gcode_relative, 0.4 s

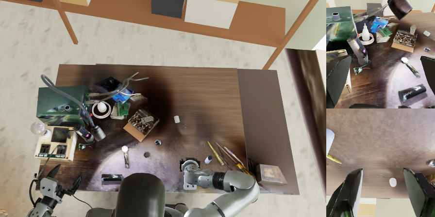R 250 -138 85, 47 0 -88, -4 100 -2, 45. L 154 295 219, 92 -29 -27, -29 -96 5, 82. Camera 21 -31 1145, 40 1 -92, 7 -100 2

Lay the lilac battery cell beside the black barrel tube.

T1 G91 G1 X1.8 Y-62.1 Z7.7 A-0.2 B-0.4 C-20.7 S46.2
